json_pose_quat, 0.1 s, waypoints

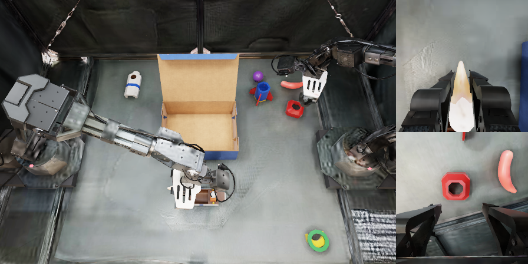R 196 -345 81, 0 -1 -100, 95 -32 0, 60. L -104 66 64, -1 25 -97, 100 0 -1, 18. Camera -295 -15 828, 43 2 -90, 1 -100 -2
{"right": {"position": [0.196, -0.345, 0.081], "rotation": [0.003, 0.812, 0.584, -0.003], "gripper": 0.060}, "left": {"position": [-0.104, 0.066, 0.064], "rotation": [0.092, -0.703, -0.700, -0.084], "gripper": 0.018}}

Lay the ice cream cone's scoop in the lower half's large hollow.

{"right": {"position": [0.196, -0.344, 0.081], "rotation": [0.003, 0.810, 0.586, -0.001]}, "left": {"position": [-0.113, 0.054, 0.064], "rotation": [0.084, -0.700, -0.705, -0.073], "gripper": 0.005}}
